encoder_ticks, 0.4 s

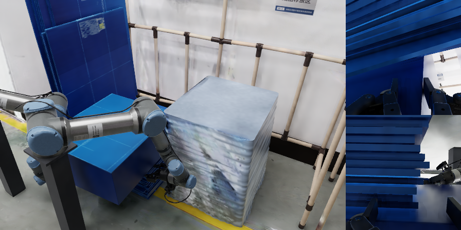R joints -121 -185 -64 -85 147 20, 457 -471 264, -1 97 -25, -100 -2 -4, 87. L joints -134 -201 -94 -50 -121 27, 346 -18 276, 96 -20 22, 12 93 34, 36. Camera -507 -1305 1463, 70 48 -54, 57 -82 1
676,-59,1323,1085,3715,2270,87,528,-244,976,1479,674,2356,36

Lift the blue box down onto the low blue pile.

675,-68,1335,1081,3716,2270,87,528,-249,987,1481,677,2355,36
